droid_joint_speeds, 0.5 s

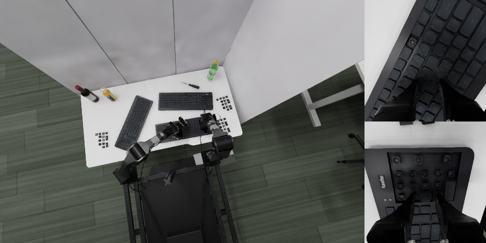R joints 4 97 -41 0 43 95, 232 -293 32, -4 0 -100, -100 2 4, 30. L joints -62 128 -93 3 49 -1, 241 -104 26, 8 -13 -99, -86 -50 0, 31. Camera 49 -102 1230, 20 -4 -98, -19 -98 0

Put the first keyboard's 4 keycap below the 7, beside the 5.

[0.00, 0.04, 0.04, 0.00, -0.09, 0.00, 0.68, 0.00, 0.00, 0.00, 0.00, 0.00, 0.00, 0.68]
